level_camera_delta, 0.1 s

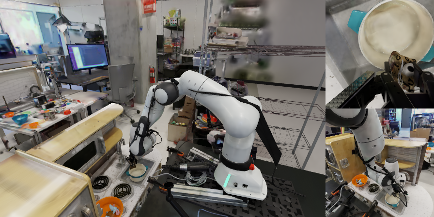R -208 859 923, -14 99 7, -65 -4 -76, 36. Camera 894, 0 42 91, 100 0 0

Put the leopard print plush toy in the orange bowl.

R509437454496494498464
